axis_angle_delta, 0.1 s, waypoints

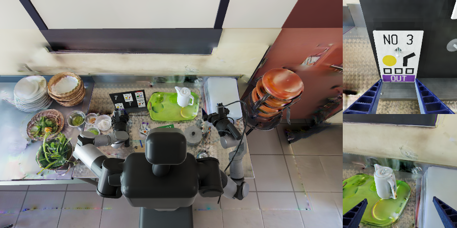R 438 -300 270, 92 29 -26, 30 -95 0, 103. L 538 321 39, 95 15 -26, 16 -99 0, 53. Camera -162 -31 1309, 47 -2 -88, -1 -100 2

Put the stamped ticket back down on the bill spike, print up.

left position: -2.9 -0.6 0.8; rotation: 0.09 0.75 -0.65 0.5; gripper: 4.6
